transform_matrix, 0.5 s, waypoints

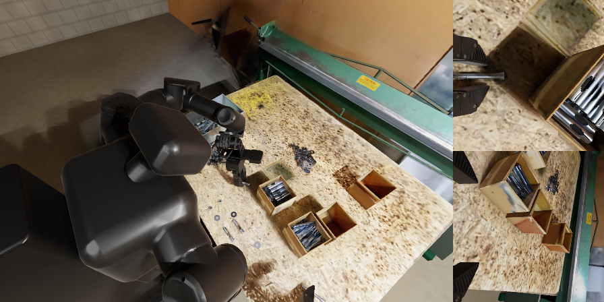R 269 -443 123, 76 32 -57, 39 -92 0, 108. L 330 43 15, 13 -18 -97, -83 -55 0, 32. Camera 14 -276 853, 35 48 -81, 81 -59 0
right matrix: 0.522 0.395 0.756 0.269 0.226 -0.919 0.323 -0.443 0.822 0.002 -0.569 0.123; gripper: 0.108
left matrix: 0.539 -0.833 0.128 0.330 -0.812 -0.554 -0.184 0.043 0.224 -0.005 -0.975 0.015; gripper: 0.032

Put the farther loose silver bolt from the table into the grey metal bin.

left matrix: 0.540 -0.832 0.125 0.329 -0.812 -0.554 -0.182 0.043 0.221 -0.004 -0.975 0.015; gripper: 0.000
